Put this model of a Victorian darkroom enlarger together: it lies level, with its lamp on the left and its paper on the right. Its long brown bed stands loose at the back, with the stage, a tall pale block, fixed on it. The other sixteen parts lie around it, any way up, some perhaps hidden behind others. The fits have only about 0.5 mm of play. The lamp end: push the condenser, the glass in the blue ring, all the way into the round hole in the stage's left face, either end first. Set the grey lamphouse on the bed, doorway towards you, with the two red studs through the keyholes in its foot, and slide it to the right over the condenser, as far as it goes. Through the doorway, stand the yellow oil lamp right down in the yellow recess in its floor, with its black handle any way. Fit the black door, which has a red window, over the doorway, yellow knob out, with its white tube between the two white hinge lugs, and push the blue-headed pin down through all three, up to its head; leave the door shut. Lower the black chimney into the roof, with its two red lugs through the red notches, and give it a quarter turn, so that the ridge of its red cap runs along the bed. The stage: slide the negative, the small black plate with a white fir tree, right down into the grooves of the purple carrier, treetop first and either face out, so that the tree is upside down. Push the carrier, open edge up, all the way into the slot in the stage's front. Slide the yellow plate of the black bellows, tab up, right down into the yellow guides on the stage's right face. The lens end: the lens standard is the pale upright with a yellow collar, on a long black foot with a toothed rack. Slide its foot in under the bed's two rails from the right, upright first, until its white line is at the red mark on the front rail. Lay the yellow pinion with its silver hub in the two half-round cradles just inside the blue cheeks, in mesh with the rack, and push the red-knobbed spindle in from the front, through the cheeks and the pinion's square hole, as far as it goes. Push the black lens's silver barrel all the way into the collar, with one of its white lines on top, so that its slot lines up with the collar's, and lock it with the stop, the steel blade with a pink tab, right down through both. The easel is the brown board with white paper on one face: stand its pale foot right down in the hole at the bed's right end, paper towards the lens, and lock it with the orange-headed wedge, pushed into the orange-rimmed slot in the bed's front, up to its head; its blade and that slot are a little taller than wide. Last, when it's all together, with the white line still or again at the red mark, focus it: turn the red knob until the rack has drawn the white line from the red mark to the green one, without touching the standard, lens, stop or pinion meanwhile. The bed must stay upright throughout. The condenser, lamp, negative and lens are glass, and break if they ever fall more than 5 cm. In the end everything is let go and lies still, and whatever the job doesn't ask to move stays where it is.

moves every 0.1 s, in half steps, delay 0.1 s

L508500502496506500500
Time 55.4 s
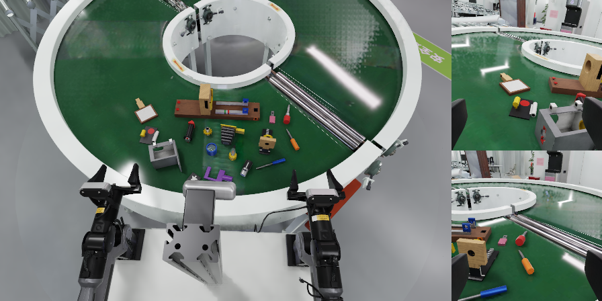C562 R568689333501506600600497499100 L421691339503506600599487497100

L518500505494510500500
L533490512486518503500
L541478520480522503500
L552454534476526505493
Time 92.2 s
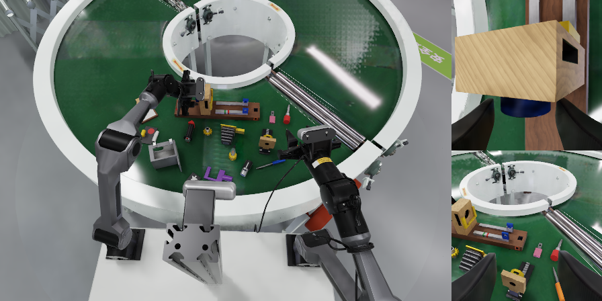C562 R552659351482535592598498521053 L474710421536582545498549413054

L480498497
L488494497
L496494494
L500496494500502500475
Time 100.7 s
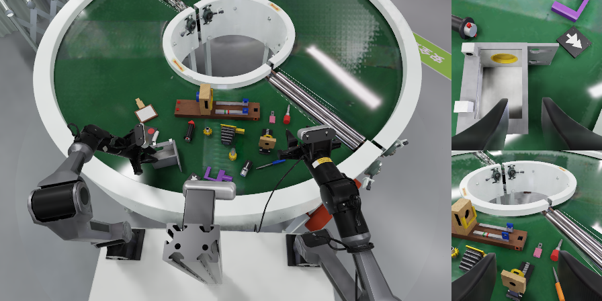C562 R552659351482535592598498521053 L443710356559579515527498404029

L527540513
L517528511
L512522509
L512518509
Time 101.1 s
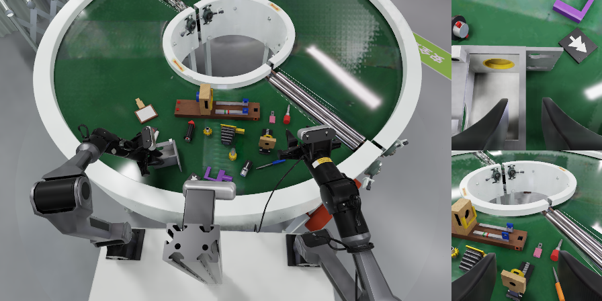C562 R552659351482535592598498521053 L447716357560579515528497404029

L508514508
L504508506
L500504504
hold
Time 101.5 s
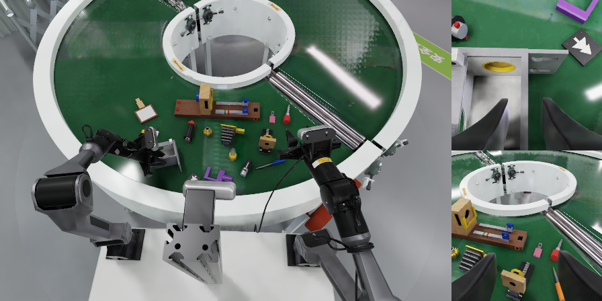C562 R552659351482535592598498521053 L448718357560579515528497404029

hold
hold
L500500502502502502470
L500500500502502502470
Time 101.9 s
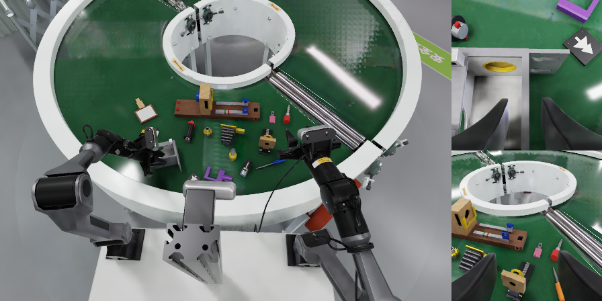C562 R552659351482535592598498521053 L448718358559579516528498404022

L500500500502502502486
L500500500502500502494
L500500500502500502494
L500500500500500500494
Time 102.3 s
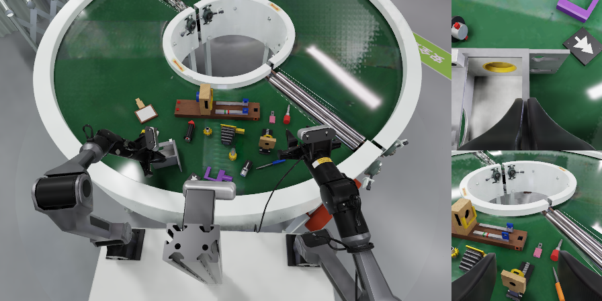C562 R552659351482535592598498521053 L449718358559579516527499404006

L498490500
L498480500
L498468500
L500456500
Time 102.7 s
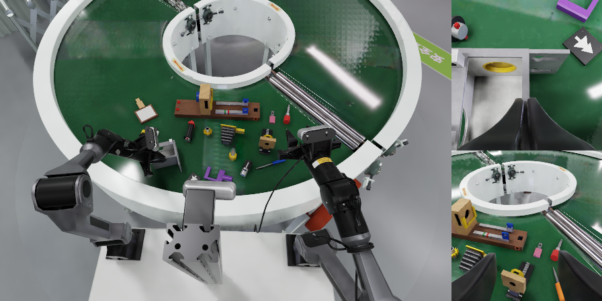C562 R552659351482535592598498521053 L448718357559579516527499404006

L502460502
L502472504
L500480504
L500482504
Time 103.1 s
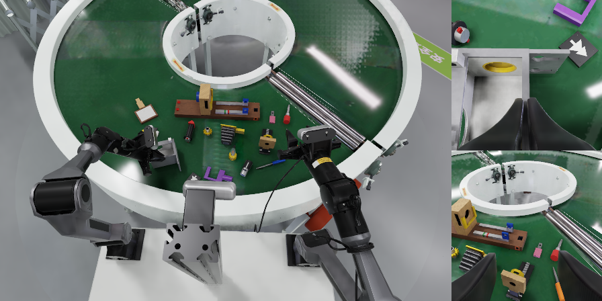C562 R552659351482535592598498521053 L448715357559580515527498404006

L500484504
L500484506
L500486506
L500490504
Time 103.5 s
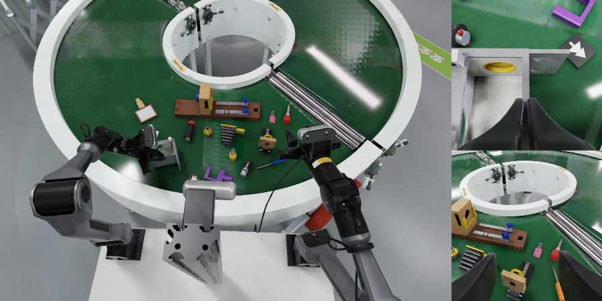C562 R552659351482535592598498521053 L448713357559579515527498404006

L500496502
hold
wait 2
L504490504502502504494
L508478508504504508494
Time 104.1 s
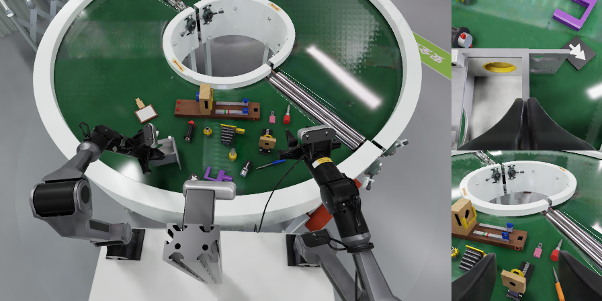C562 R552659351482535592598498521053 L449712358559579515527499404006

L503472514511510518494
L497472516513512525494
L487476523520516531494
L479480529522516535494
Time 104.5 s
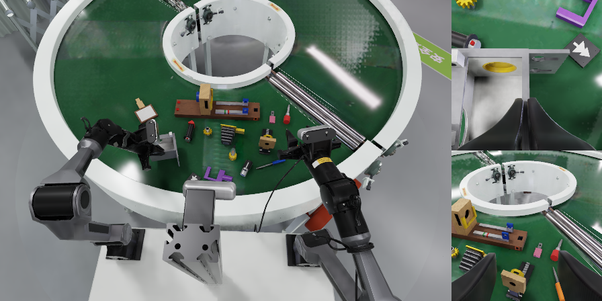C562 R552659351482535592598498521053 L449708360552584517521506402006

L474482537526518537494
L470484543528518539494
L468482552530518539494
L467482558532516539494
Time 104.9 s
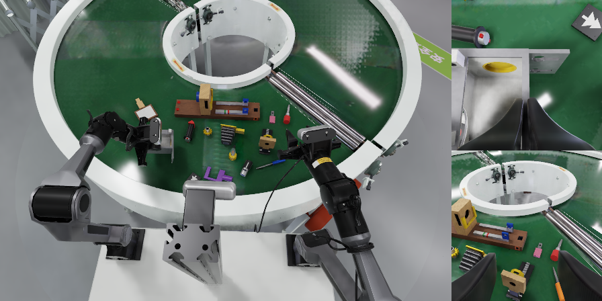C562 R552659351482535592598498521053 L445705363538591519506518402006

L467480568534516538494
L467482572536518540494
L470480578538520540494
L472478579538522538494
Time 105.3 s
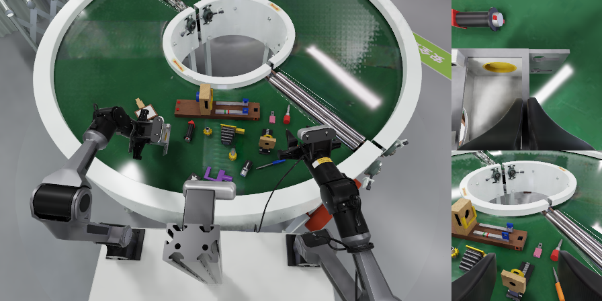C562 R552659351482535592598498521053 L441703369523594527490530405006

L474474583538522538494
L476470585540526540494
L480468589542528540494
L482464591542530540494
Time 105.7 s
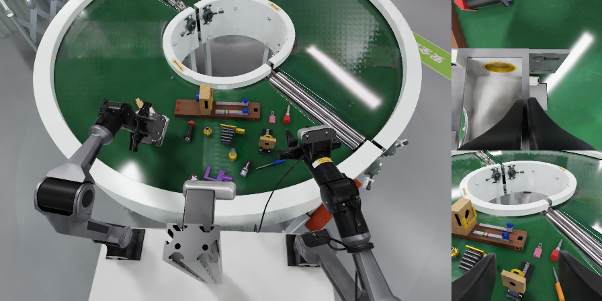C562 R552659351482535592598498521053 L437702377509593535472536411006

L488462591542530540494
L490460593542532540494
L496458592542534540494
L500454592542536540494
